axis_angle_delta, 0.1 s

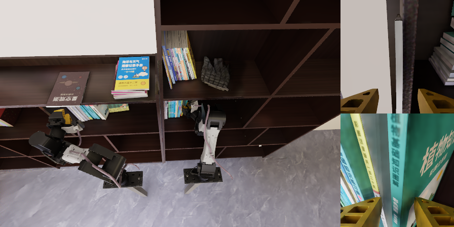R 451 -166 146, 84 52 -14, 52 -85 -7, 31. L 263 457 396, 100 0 0, 0 0 -100, 38. Camera -159 -23 1056, 52 -3 -86, -5 -100 1

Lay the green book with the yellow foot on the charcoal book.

right position: 0.4 -1.3 -2.5; rotation: 0.33 0.40 -0.86 15.8; gripper: 2.7
left gripper: 3.8
